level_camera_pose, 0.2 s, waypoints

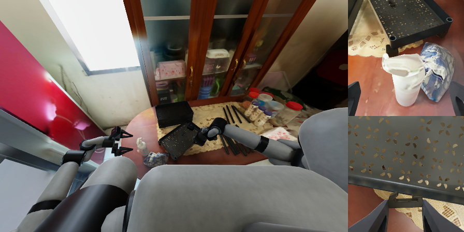R 145 586 338, -27 94 21, 62 0 78, 33. L -255 518 288, 83 50 25, 29 0 -96, 89. Base. Camera 691, 0 72 70, 100 0 0
R536647334473594521562500578033 L436629322583550525529500404089 B500500500

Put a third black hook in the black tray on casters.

R533647341475594523568500573020
